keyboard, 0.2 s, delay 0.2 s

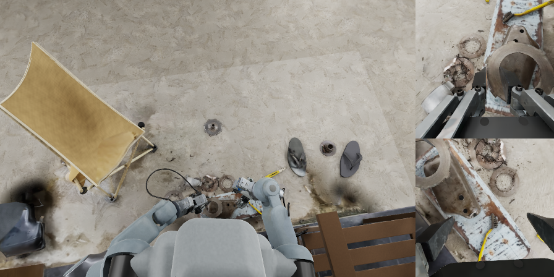R 170 1378 205, -22 97 10, 40 0 92, 101. L 21 1405 178, 61 74 27, 40 1 -92, 19. Camera 1561, 1 94 33, 100 -1 0

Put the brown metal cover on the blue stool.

L> d8 f8 w2 x19
